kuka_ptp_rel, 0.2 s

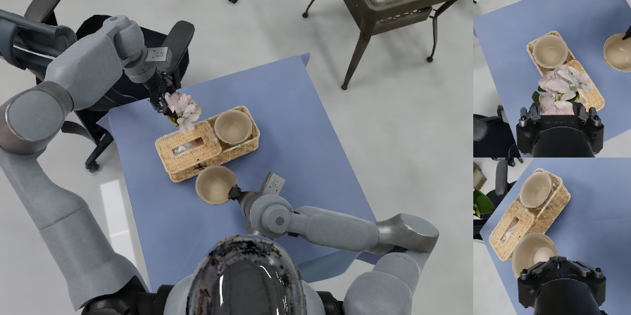R joints -27 61 -42 130 115 15 87, 349 34 148, 45 29 -84, -30 -84 -45, 4. L joints 128 58 -61 -69 -62 6 63, 573 215 231, -2 -28 -96, -100 5 0, 62. Camera -28 8 1307, 38 2 -92, 4 -100 -1

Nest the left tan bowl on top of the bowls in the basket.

R: PTP_REL {A1 1.33, A2 -0.30, A3 -0.99, A4 0.05, A5 0.66, A6 0.83, A7 -0.42}
R: GRIP(0.0)
L: GRIP(55.5)
